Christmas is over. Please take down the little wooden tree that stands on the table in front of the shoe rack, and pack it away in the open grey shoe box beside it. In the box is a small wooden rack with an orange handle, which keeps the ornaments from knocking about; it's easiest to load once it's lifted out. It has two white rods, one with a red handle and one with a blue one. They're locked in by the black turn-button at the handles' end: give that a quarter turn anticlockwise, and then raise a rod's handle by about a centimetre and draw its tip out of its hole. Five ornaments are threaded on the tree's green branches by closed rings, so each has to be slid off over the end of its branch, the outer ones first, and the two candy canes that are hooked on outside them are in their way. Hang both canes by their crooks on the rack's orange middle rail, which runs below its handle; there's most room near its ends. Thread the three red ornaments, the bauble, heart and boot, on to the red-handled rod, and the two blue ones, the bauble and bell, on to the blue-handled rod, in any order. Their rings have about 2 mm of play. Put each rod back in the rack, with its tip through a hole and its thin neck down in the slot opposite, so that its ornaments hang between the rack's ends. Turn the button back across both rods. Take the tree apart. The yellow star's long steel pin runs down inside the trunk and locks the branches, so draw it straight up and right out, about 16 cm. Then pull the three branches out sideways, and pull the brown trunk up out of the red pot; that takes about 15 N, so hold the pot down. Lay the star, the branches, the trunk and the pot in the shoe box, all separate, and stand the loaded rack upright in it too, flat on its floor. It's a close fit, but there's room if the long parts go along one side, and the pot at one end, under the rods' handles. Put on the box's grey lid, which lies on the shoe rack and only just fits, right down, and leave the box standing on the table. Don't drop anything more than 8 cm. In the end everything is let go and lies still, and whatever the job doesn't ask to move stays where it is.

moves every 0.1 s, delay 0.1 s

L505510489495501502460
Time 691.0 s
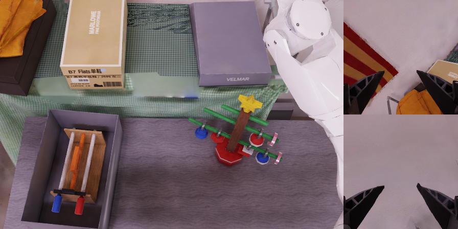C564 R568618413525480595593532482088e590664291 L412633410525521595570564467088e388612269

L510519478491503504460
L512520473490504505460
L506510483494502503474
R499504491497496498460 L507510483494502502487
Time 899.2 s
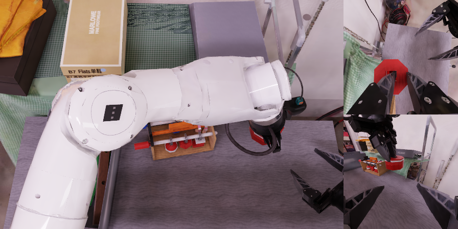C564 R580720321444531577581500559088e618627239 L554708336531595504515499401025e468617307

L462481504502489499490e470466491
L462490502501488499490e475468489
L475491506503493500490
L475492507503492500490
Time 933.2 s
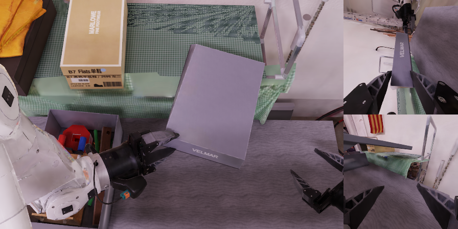C564 R580720321444531577581500559088e618627239 L499695326587522543490595471049e432602301

L477497479500507499490
L471498477500507500490e467498485
L481498485501505500490e464500484
L479496489501503498490
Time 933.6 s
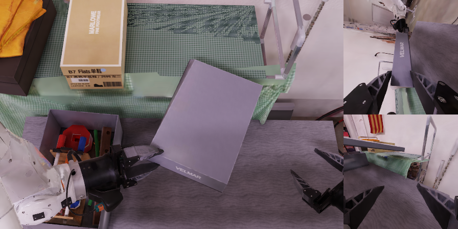C564 R580720321444531577581500559088e618627239 L490695317592523533486595472049e425602298

L476496481501506499490
L471498478500506500490e475498483
L481498487500504500490e472499481
L477497495501498499490
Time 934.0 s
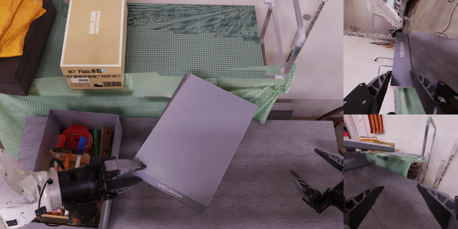C564 R580720321444531577581500559088e618627239 L481695309594523524484595473049e416601294

L470497491501496499490
L465500489500495500490e473501477
L477499494500497500490e474501476
L476497497501495499490
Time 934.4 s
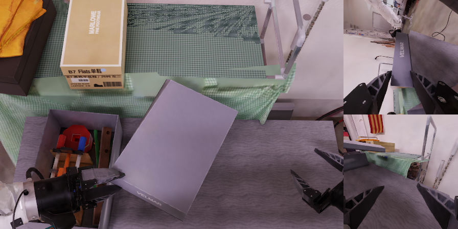C564 R580720321444531577581500559088e618627239 L470695305593523528485595472049e407601287

L470498494501494499490
L464500492501493499490e479502475
L476500495501495500490e479501473
L475498497501494499490
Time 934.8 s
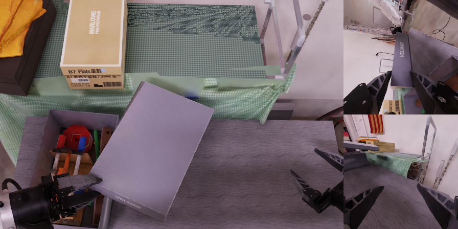C564 R580720321444531577581500559088e618627239 L459696303591523534487595471049e400602280

L470497494501494499490
L464501492500493500490e486501477
L476500494500495500490e485501474
L476499495501494499490
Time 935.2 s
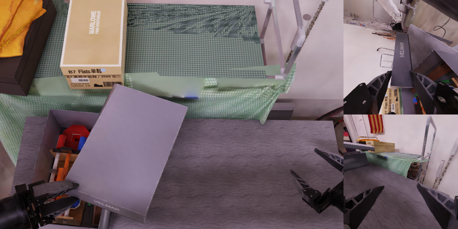C564 R580720321444531577581500559088e618627239 L447696300588523541489595469049e395602273

L470500492501493499490
L468503490500493500490e489504479
L471505489499493500490e487504475
L475505491500493500490
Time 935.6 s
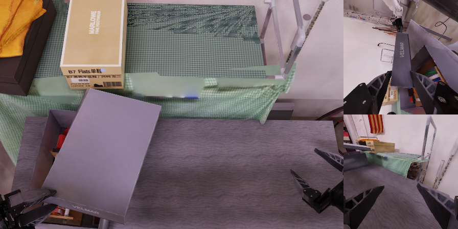C564 R580720321444531577581500559088e618627239 L435697296584524548492594468049e391603266

L479505492500494500490
L488502495500496500490e493503484
L490502495500497499490e493503481
L490501497501497499490
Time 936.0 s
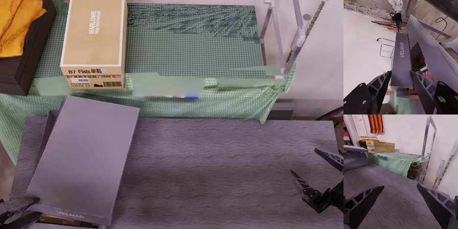C564 R580720321444531577581500559088e618627239 L428699293581525553493594466049e389605261

L490502496500497499490
L493501496500497499490
L494502496
L494502497500498500490e497502490
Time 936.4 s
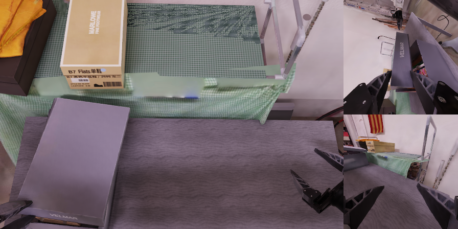C564 R580720321444531577581500559088e618627239 L425700292579525556495594465049e387606259

L494502497e497502490
L494500498501498499490
L496500498
hold
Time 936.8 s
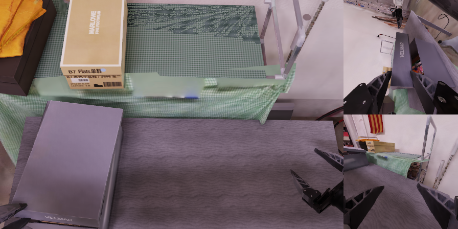C564 R580720321444531577581500559088e618627239 L422700291578525558496593465049e386607257

hold
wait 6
L499504501500499500490
L498508501499499499490
L498510501
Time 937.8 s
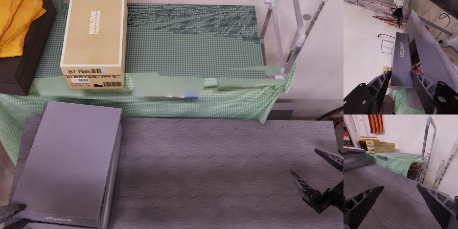C564 R580720321444531577581500559088e618627239 L422702291578524558497594465049e385608256

L498510500499499498490
L498508500
L499507499
L499506498499500499490
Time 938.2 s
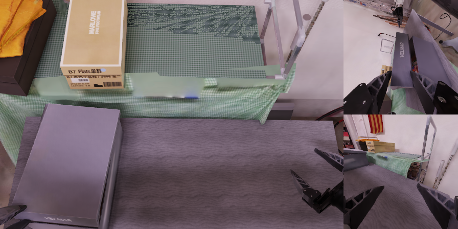C564 R580720321444531577581500559088e618627239 L421705291577523559499594465049e383612255

L499505495
L500503493
L500501495
L500501497
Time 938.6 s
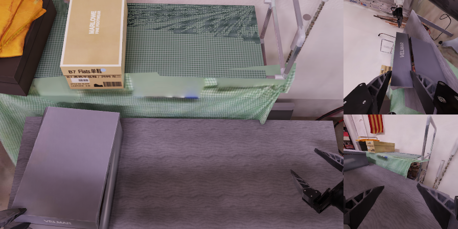C564 R580720321444531577581500559088e618627239 L421706290578523559499593464049e383613255

hold
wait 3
L500500497500500500514
L500500496500500500507
L500502494499500500505
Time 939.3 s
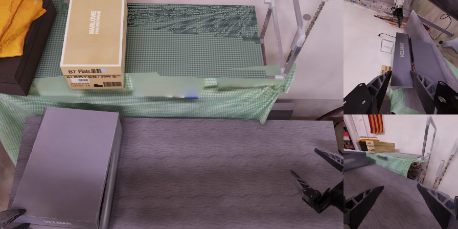C564 R580720321444531577581500559088e618627239 L421705289578523559499594465057e383613255

L500503494
L500505493
L499507493
L499515495
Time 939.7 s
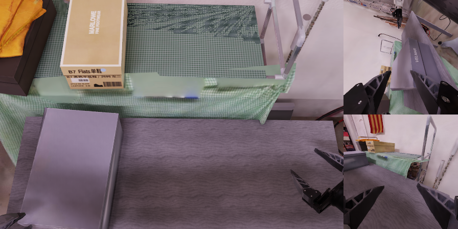C564 R580720321444531577581500559088e618627239 L421707287578523559499593464055e382615255

L500520498
L501518499
L501515499
L500514499e497514503
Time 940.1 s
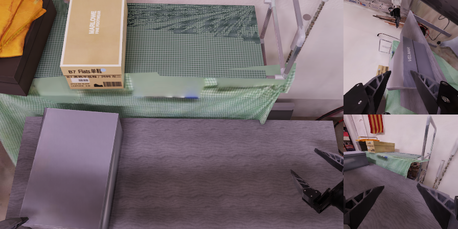C564 R580720321444531577581500559088e618627239 L421713286578523559499593464055e380620253

L501512500e497512504
L500510499
L500509499
L500506500
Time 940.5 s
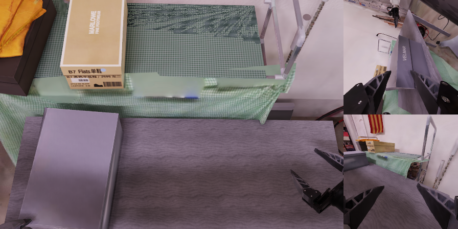C564 R580720321444531577581500559088e618627239 L421717286578523559499593464055e379624254

L500506500
L500508499
L500508499
L500504499
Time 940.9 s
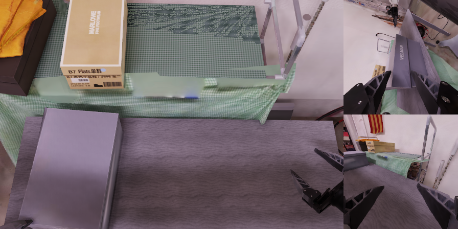C564 R580720321444531577581500559088e618627239 L421719286578523559499593464055e379626253

L500502500
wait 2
L500502499
L500504499
L500505500
L500500500
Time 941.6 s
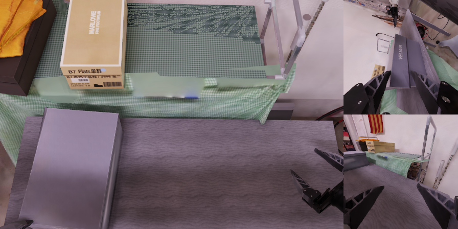C564 R580720321444531577581500559088e618627239 L421720286578522559500594465056e378627252

L500500500500500500500
hold
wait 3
L498494498
L497487497500498500500
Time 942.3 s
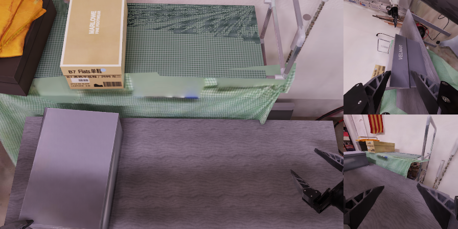C564 R580720321444531577581500559088e618627239 L421719286578522559500594465056e379626253

L490483496500491500500
L483483496500486500500
L480483494499484500500
L479483494499483500500
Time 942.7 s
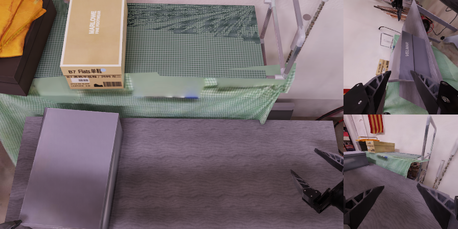C564 R580720321444531577581500559088e618627239 L415713284567522571506593465055e380622253

L488489497500490500500
L496493503502497500500
L500496504
L500497502
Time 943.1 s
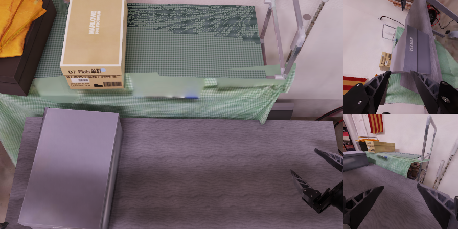C564 R580720321444531577581500559088e618627239 L412711283560523577509593465055e380620251

L500498502
L500498502
L500499501
hold
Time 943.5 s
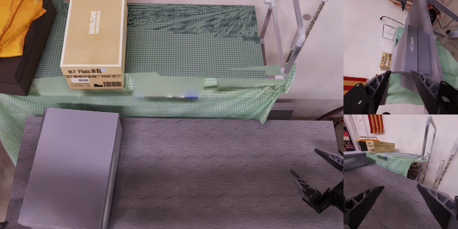C564 R580720321444531577581500559088e618627239 L412710284560523577509593466055e380619251

hold
hold
hold
hold
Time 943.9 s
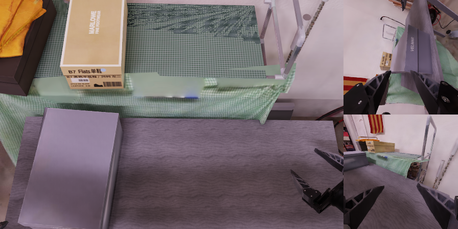C564 R580720321444531577581500559088e618627239 L412710284560522577509594466055e380619251

hold
hold
hold
hold
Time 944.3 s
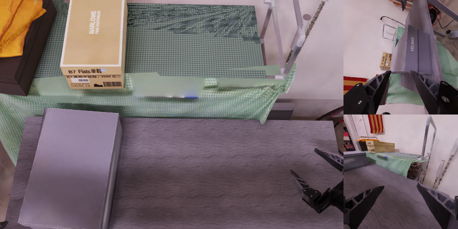C564 R580720321444531577581500559088e618627239 L412710284560522577509594466055e380619251

done
